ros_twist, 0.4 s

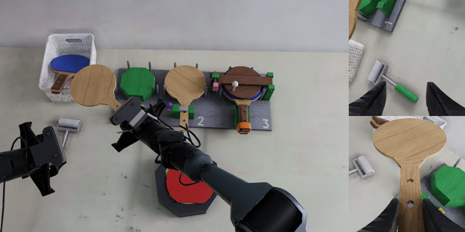R 402 91 162, 61 57 -54, 74 -66 13, 24. L 281 242 186, 50 -26 -83, -84 -37 -39, 45. Camera -2 -50 946, 46 2 -89, 4 -100 0

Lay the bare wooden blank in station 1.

right_twist: {linear: {x: 0.043, y: 0.011, z: -0.038}, angular: {x: 0.13, y: 0.04, z: -0.67}}
right_gripper: {position: 0.001}
left_twist: {linear: {x: 0.003, y: -0.002, z: 0.001}, angular: {x: -0.01, y: 0.00, z: -0.02}}
left_gripper: {position: 0.046}
